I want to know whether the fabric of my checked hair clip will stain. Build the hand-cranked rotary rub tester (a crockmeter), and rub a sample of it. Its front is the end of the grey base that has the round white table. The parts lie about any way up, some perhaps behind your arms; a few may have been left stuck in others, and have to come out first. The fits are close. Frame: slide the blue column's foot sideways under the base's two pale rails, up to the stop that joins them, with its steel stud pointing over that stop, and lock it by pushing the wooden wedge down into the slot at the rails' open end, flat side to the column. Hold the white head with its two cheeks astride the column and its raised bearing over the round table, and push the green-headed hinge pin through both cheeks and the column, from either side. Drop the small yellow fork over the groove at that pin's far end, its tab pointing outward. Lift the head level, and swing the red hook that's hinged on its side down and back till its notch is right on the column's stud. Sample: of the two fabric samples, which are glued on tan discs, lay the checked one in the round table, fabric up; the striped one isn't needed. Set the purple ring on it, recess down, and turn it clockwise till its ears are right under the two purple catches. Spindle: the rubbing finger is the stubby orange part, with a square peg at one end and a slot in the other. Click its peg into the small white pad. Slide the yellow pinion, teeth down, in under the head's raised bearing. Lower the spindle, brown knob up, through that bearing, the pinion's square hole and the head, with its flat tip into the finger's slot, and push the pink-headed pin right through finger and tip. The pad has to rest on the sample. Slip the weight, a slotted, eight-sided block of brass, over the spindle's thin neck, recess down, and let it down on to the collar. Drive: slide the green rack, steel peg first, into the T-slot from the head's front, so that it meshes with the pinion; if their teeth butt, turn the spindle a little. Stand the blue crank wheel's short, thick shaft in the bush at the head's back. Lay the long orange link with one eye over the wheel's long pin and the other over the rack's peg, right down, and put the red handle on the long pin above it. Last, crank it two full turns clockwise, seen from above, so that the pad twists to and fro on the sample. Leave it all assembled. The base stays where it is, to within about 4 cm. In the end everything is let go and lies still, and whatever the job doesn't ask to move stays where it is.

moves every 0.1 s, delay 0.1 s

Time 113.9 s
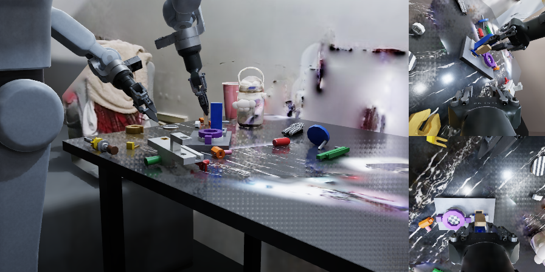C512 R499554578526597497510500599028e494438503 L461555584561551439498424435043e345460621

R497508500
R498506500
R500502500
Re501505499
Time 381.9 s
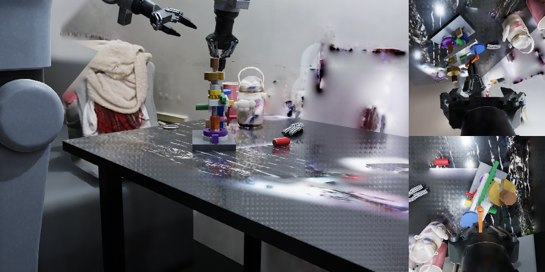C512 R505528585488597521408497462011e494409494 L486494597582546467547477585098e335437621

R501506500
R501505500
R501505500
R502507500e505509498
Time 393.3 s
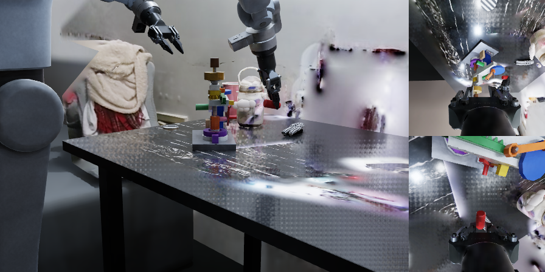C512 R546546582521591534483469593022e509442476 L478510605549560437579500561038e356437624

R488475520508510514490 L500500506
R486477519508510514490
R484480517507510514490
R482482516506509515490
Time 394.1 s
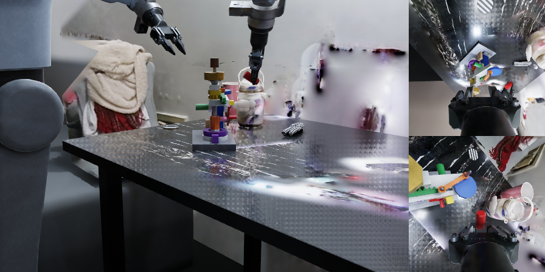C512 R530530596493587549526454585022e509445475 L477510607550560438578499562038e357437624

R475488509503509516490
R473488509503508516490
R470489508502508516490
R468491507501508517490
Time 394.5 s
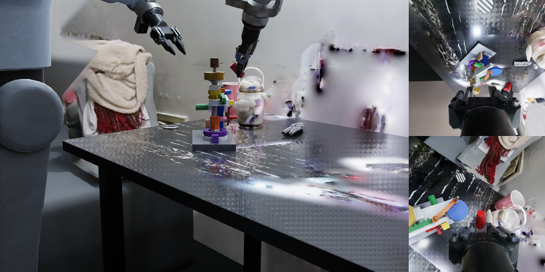C512 R520526600481582554545459579022e509448474 L477510607550560438578499562038e357437624

R466492506501507517490e500517495
R466493504501507517490e499519493
R463494503501507518490
R463495502500506517490
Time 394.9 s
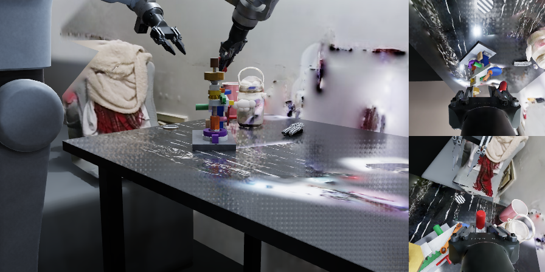C512 R505522603466574558565473571022e508454472 L477510607550560438578499562038e357438624

R477497501500503510490
R477498500499503509490
R473498500499504512490
R473499499499503511490
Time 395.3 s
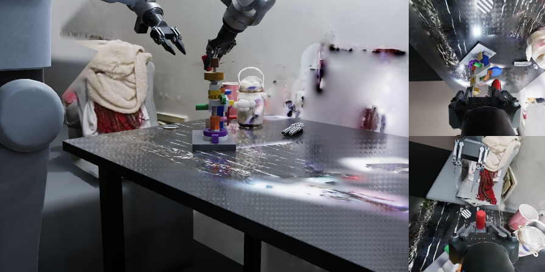C512 R493521603457568560573486567022e508459470 L477510607550560438578499562038e358438624

R480501498499503508490
R483500498500502507490
R484501497500501506490
R488501497499501504490
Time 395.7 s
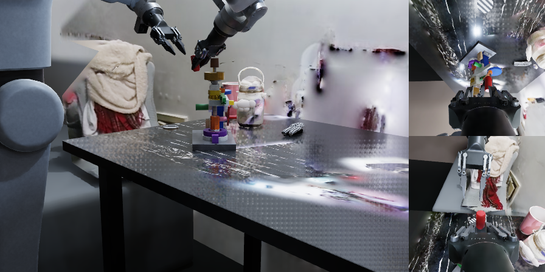C512 R487521603453564561576494565022e508462469 L477510607550560438578499562038e358438624

R490500498499501503490
R491499499500501503490
R492500499500501503490
R492501498500500503490
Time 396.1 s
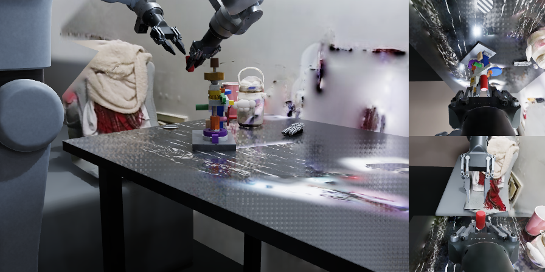C512 R482522602451562561577499563022e507464468 L477510607550560438578499562038e358438624

R492500498500500503490
R495500499
R498499499
R499499500
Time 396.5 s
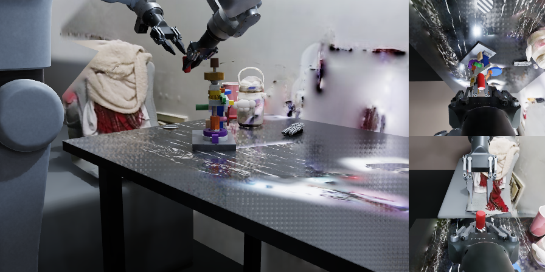C512 R480522602449561561577501563022e507465467 L477510607550560438578499562038e358438624

hold
hold
L505504495500498502500
L509507491500497502500
L508506488499499502500
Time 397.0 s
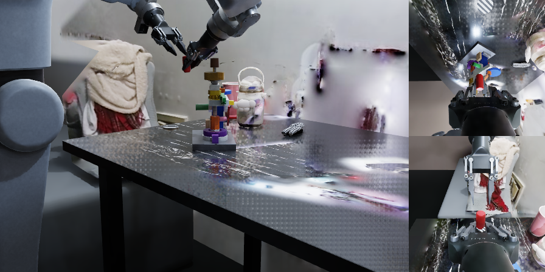C512 R480522602449561561577501563022e507465467 L479511606550561439577500564038e358438624

L505507490
L504507494
L503507495
L503507495
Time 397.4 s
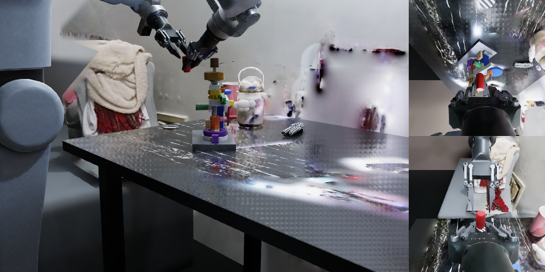C512 R480522602449560561577501563022e507465467 L482513603550561439577502564038e360438624

L501505496
L501504496
L502505496
L502505495
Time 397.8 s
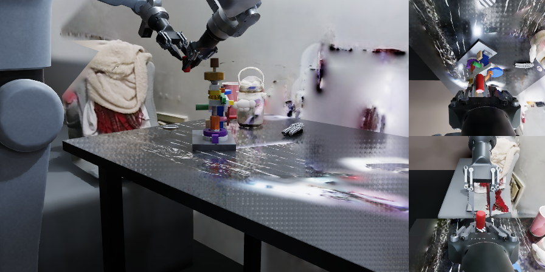C512 R480522602449560561577501563022e507465467 L483514602550561439577502564038e361439624

L500504497500500500462
L500502499500500500462
L499501499500500500474
L499501500501500500479
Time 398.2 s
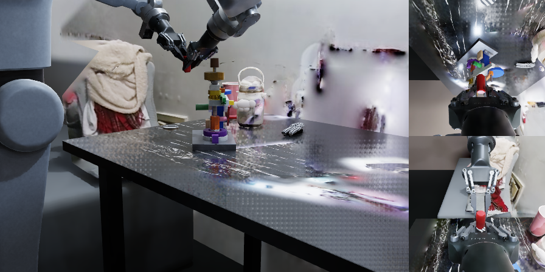C512 R481522602449561561578501563022e507465467 L483515600550561438577502564022e362439624

L499501500501500500479
L499501500500500500479
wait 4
R500500500500500500514
R500500500500500500513
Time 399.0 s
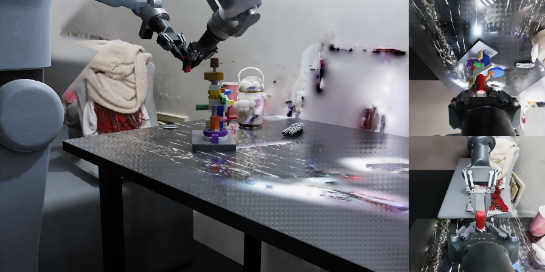C512 R480522602449561561577501563022e507465467 L483515600550561439577502564022e362439624

R500500500500500500511
hold
hold
hold
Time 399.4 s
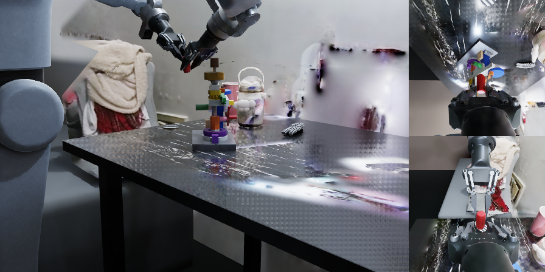C512 R480522602449560561577501563033e507465466 L483515600550561439577502564022e362439624

hold
R506493493
R512486486
R517482483
R515483483
R508490490
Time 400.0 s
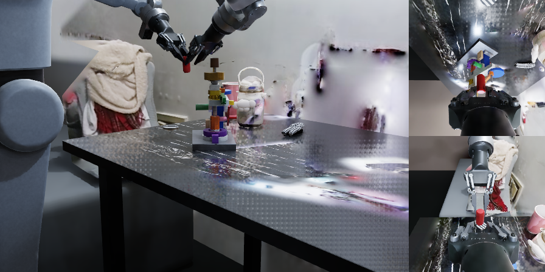C512 R485516596449560561577501564033e509463462 L483515600550561439577502564022e362439624

R504496496
hold
hold
hold
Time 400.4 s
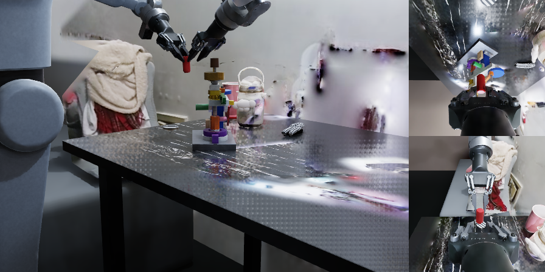C512 R486515595449560561577501563033e509461459 L483515600550561439577502564022e363439624

R510493491499501499500 L507506511502498501490
R520486482499502498500 L514512522503496503490
R522484482499502498500 L515513524503496503490
R523489481499502497500 L519503507503497502490
R525493480498502496500 L525493491503496502490
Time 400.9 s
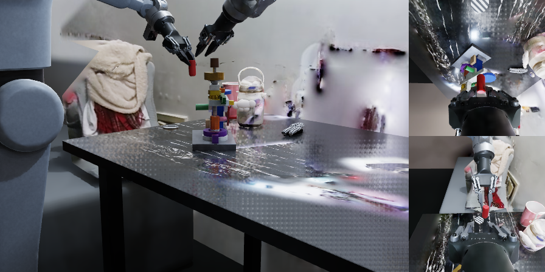C512 R493510588452563561579500562033e510458454 L489519607551565444573502569022e368439623

R526496480498502496500 L526488482503498502490
R525500481498502496500 L522485477502499501490
R527503479498502496500 L522483475501498501490
R526504480499502496500 L519484474
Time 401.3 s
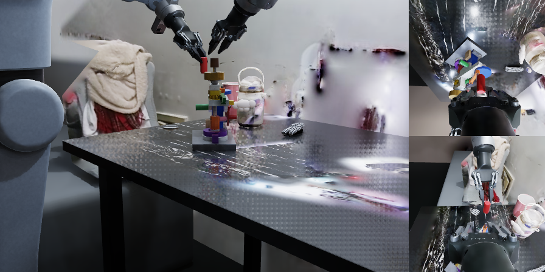C512 R502509581457567561580498560033e511455448 L497515601551568448570501571022e372437623

R526507481499502496500 L513496480501500500490
R525510480498502496500 L507508488
R524510482498502497500 L504511490
R515506489 L502508493
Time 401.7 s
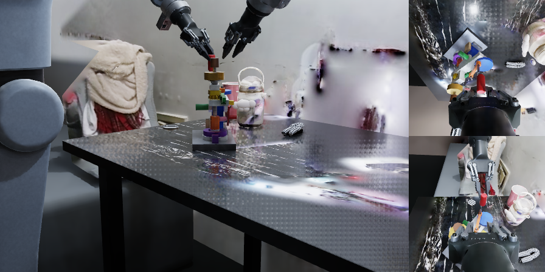C512 R512512573462570560581494558033e511453443 L502514595552569450569500572022e375436622

R512507492499501498500 L501502496
R511509492
R512509491499501498500 L500500498
R510509492
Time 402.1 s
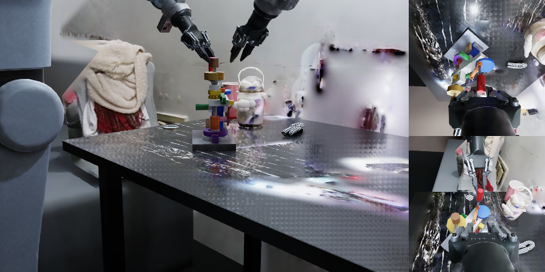C512 R517514569464571560582493557033e511453441 L503516594552569450569500572022e376436622

R507507494
R506507495499501499500
R506507495
R506506495
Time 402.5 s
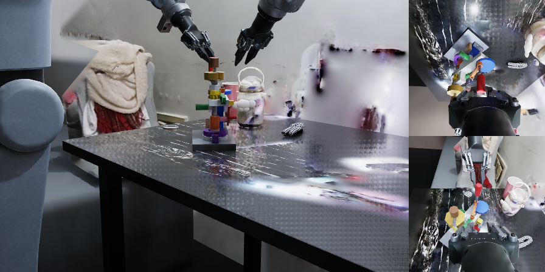C512 R520516567466572560582492556033e511453440 L503516594552569450570501572022e376436622

R506506495499501499500
R505506495
R502504497
R500503499
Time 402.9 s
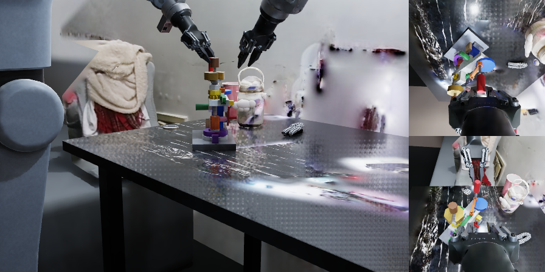C512 R522517566467573560583492556033e511453439 L503516594552569449570501572022e376436622

R500502499
R500502499
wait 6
L500503499
L500506498500500501490
L500505498
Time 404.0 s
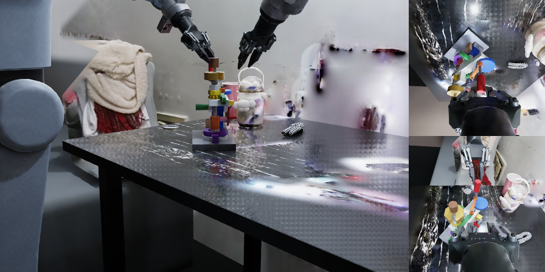C512 R522518566467573560583492556033e511453439 L503516593551569449570501572022e376437622

L500504500
L500505502
L500506502
L500506503
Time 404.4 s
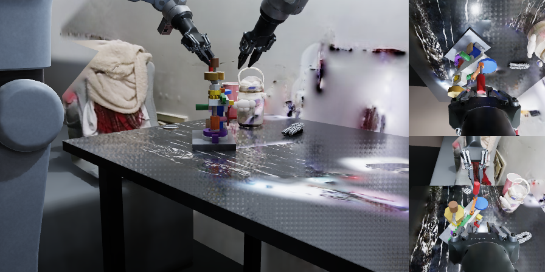C512 R522518566467573560583492556033e511453439 L503518592551569449570501572022e377437622

L499509502
L500500500
L500500500500500500490
hold
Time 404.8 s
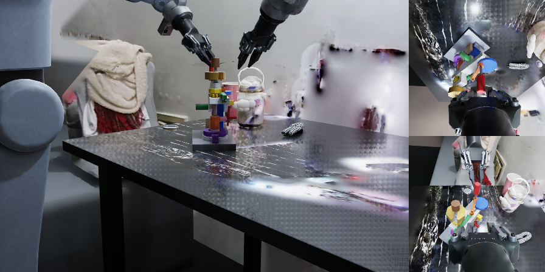C512 R522518566467573560583492556033e511453439 L503518592551569449570501572022e377438622

hold
L499502502
L498501503
L497499504500499501490
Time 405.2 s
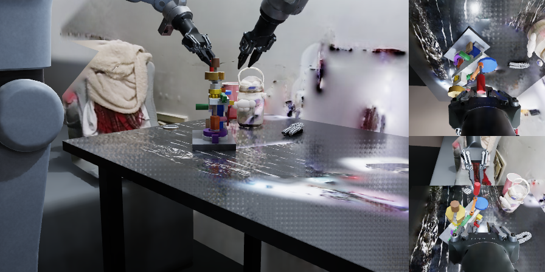C512 R522518566467573560583492556033e511453439 L503518592551569449570501571022e377438622

L497499504
L499499502
hold
hold
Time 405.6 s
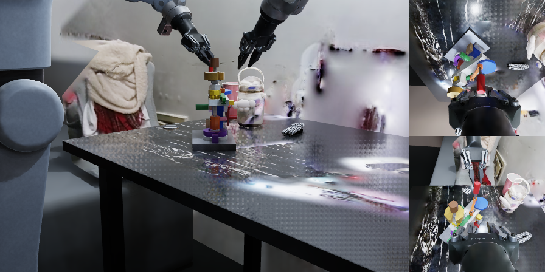C512 R522518566467573560583492556033e511453439 L503518593551569449569502572022e377438622

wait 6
L500501500
L500503500
L500505500500501500490
L500506500
L500508500
L500509501
L500508501
